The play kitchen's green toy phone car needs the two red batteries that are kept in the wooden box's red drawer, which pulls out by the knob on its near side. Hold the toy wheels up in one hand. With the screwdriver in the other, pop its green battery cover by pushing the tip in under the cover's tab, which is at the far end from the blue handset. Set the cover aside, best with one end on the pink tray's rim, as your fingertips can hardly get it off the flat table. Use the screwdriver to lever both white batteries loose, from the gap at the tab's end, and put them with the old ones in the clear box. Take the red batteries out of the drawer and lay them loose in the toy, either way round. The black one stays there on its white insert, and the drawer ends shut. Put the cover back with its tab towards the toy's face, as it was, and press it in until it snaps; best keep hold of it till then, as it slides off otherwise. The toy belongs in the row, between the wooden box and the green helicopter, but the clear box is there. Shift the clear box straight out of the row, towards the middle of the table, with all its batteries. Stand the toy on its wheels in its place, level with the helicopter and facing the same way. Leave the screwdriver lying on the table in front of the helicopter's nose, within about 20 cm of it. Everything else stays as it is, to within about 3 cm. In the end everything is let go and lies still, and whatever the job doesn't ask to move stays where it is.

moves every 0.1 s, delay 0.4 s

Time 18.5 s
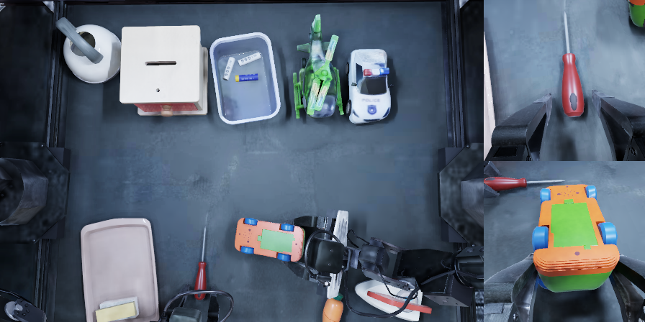C583 R512677237418556516518499598060 L472687213506572569600500492045

L501501503
L501501503
L501501503
L501501503
L501501503
L501500503
L501501503499499500460
L501501503499499500460
L501501503499499500470
L502500502499499500477
L502501502499499500477
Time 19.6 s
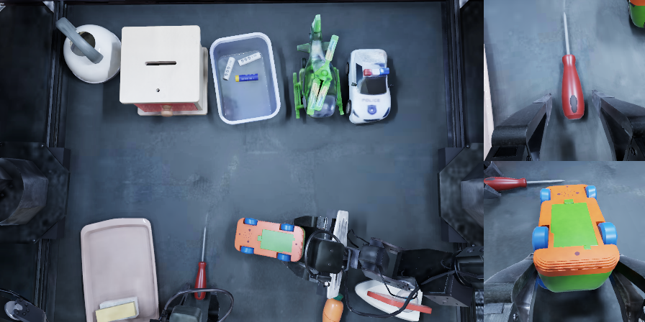C583 R512677237418556516518499598060 L472687213506572569600500491031

L501501502499499500477
L501491502
L500481502
L499469502499505500490
L499458501499513500490
L498454503498526501490
L498455506497536501490
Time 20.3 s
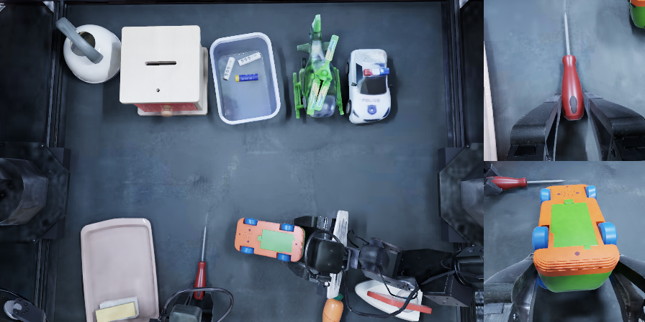C583 R512677237418556516518499598060 L471686214505572569600501492023

L497462510496542501490
L497469513496545501490
L497477515497547501490
L497481517497547501490
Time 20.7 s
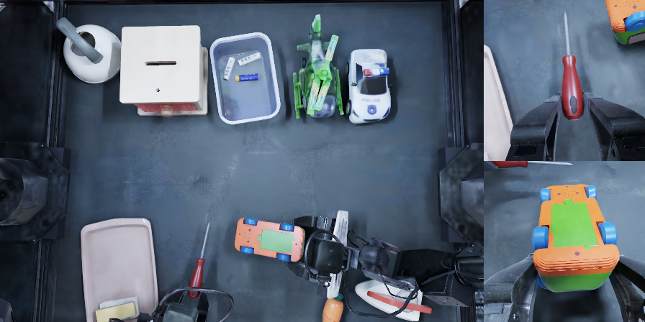C583 R512677237418556516518499598060 L471673218520573565594503467023

L497485519497547501490
L498487522497546501490
L497488524497542501490
L496488524496539501490
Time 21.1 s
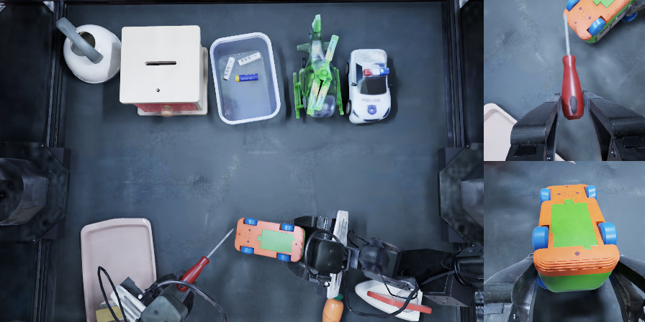C583 R512677237418556516518499598060 L469665223550576541561503421023

L495489522496530500490
L496489520496522500490
L497492516496515500490
L500494515496510500490
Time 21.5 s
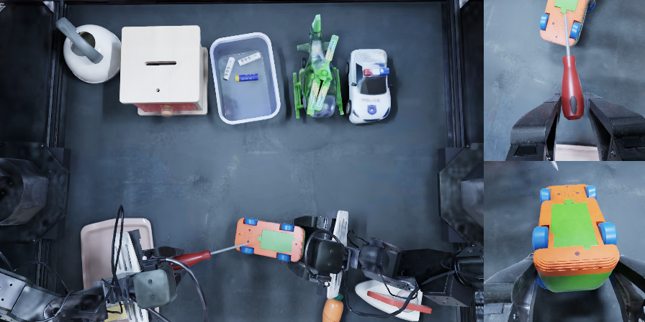C583 R512677237418556516518499598060 L468660233561578508510503401023

L503503512496505500490
L507509511496502500490
L510514507
L511518505
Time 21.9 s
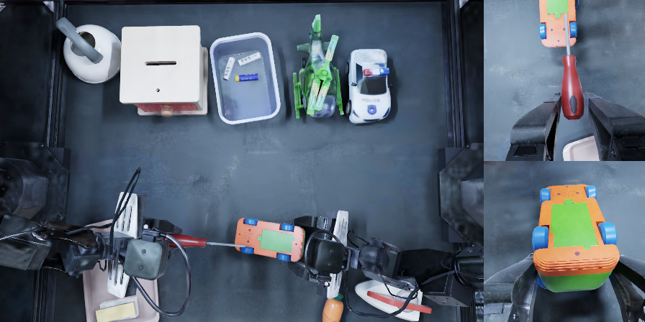C583 R512677237418556516518499598060 L467657242562578492484502401023

L508513500
L505507498
L503504498
L503503498
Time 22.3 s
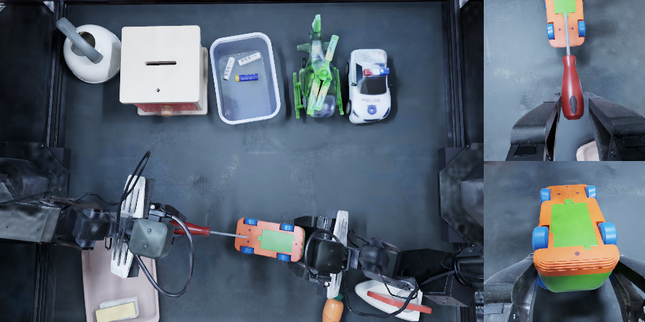C583 R512677237418556516518499598060 L469661245562578489484500401023

L502503499
L502503499
L502501498
L502501499
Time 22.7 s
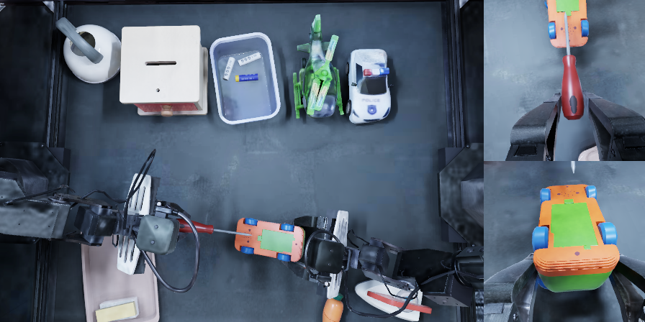C583 R512677237418556516518499598060 L470661245562578489484500401023

hold
hold
L501498499
L501498500
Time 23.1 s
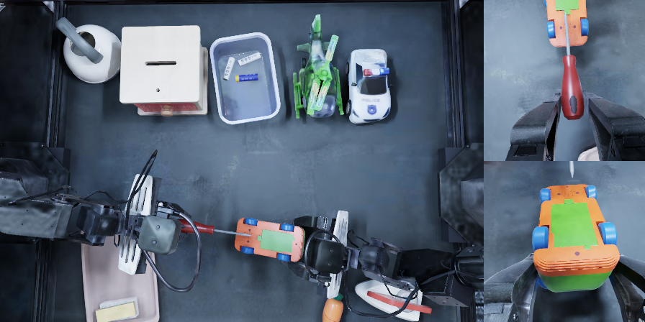C583 R512677237418556516518499598060 L470662245561578489483499401023

L502498500
L502498500
hold
hold
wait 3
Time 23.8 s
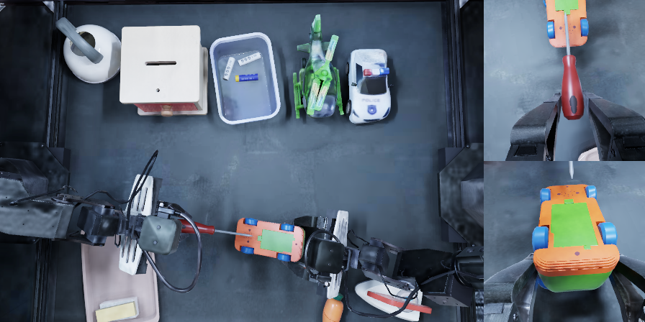C583 R512677237418556516518499598060 L470662245562578489483499401023

L498504499500500502490
L497508498501499504490
L497510497501499504490
L497510496501500504490
L498506496501501503490
L499503497
L499502497
L499500497
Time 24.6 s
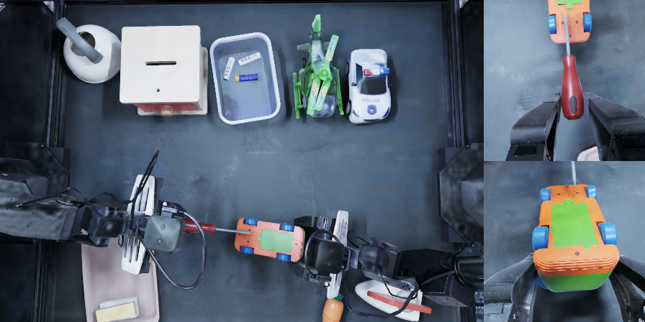C583 R512677237418556516518499598060 L469665245558581491485499401023

L499500497
L499501498
hold
hold
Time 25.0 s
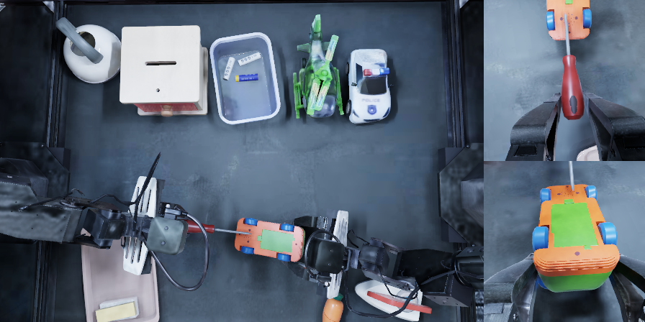C583 R512677237418556516518499598060 L469666245557581491485499401023

hold
hold
L503502499
L506503498
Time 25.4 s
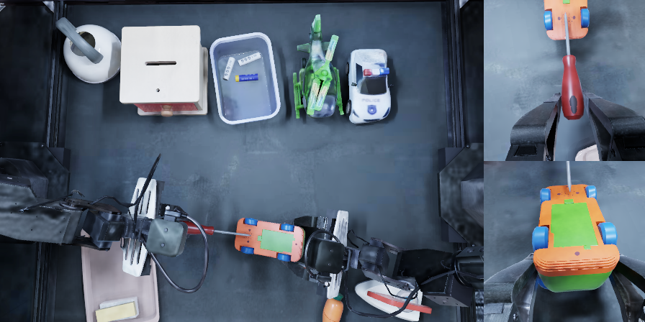C583 R512677237418556516518499598060 L469666244557581491485499401023

L509502497
L510500498
L509498498
L509498499
L508498499
L509497499
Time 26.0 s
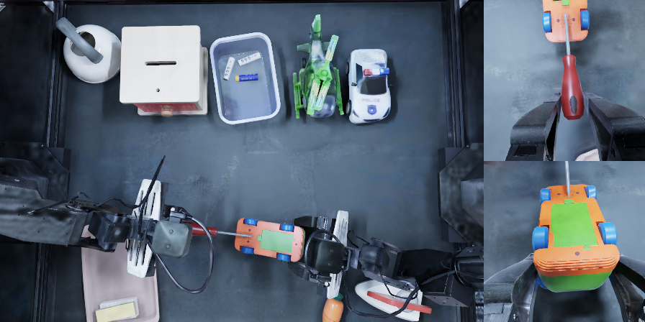C583 R512677237418556516518499598060 L471667243557582491485499401023

L508496500
L506496500
L504496501
L503497501
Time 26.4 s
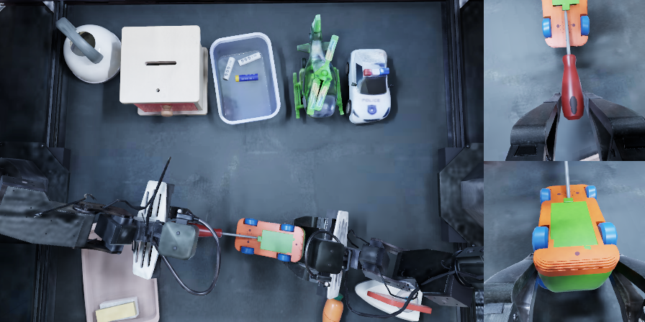C583 R512677237418556516518499598060 L473667243556582491485499401023

L502497501
L502497501
L502498501
hold
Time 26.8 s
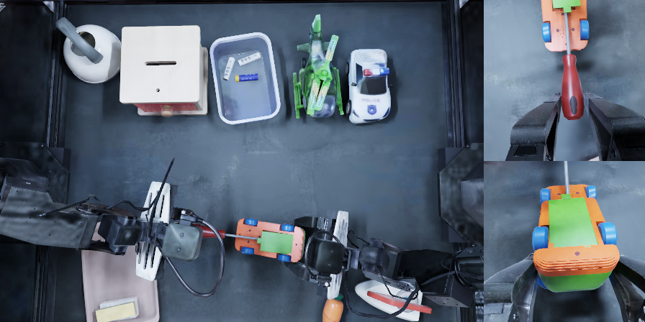C583 R512677237418556516518499598060 L474666243557582490485499401023

hold
hold
L495499501
L489500503
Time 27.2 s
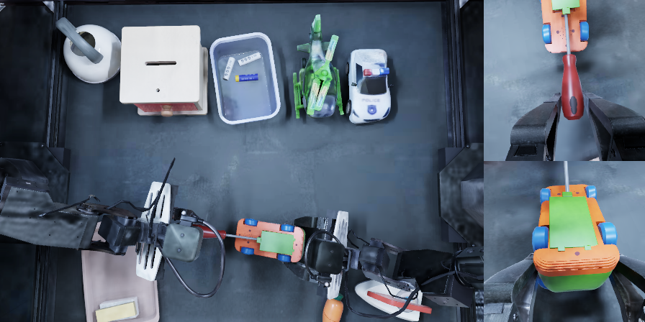C583 R512677236418556515518499598060 L475666242557582490484499401023

L483499507499499499490
L480499509
L484494518494493496490
L488490524490488492490
L495492530487482489490
L499496530486478487490
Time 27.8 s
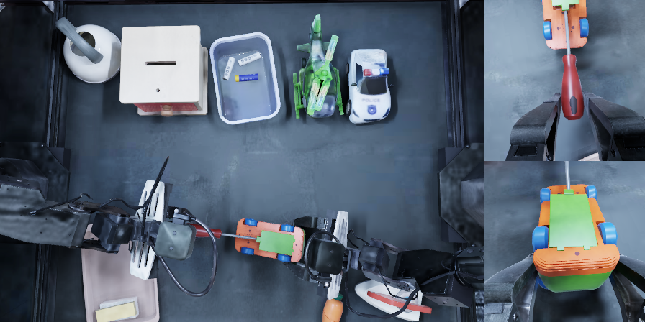C583 R512677236418556515518499598060 L471665244558581490484499401023

L504504524490479490490
L506509516494484493490
L504512509498489497490
L504514505501489500490
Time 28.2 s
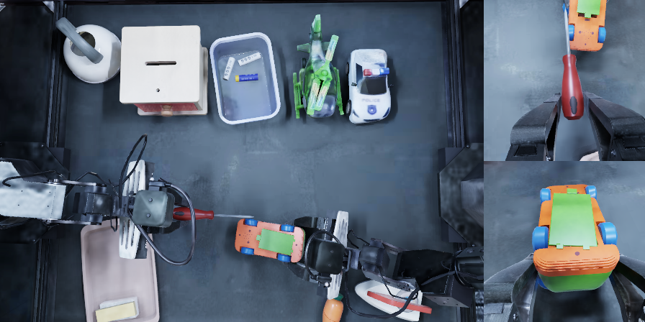C583 R512677236418556515518499598060 L470661253570571492502486401023

L501517504502488503490
L506520505503483504490
L513525509505478507490
L518527511508476510490
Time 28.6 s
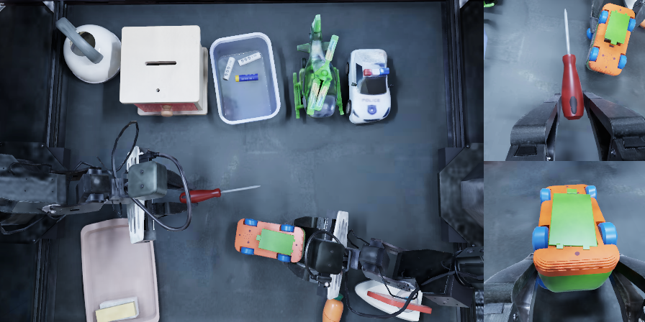C583 R512677236418556515518499598060 L474662259577564502516484403023

L516530510506480512490
L514531508504484511490
L509532504501491507490
L506532502501497503490
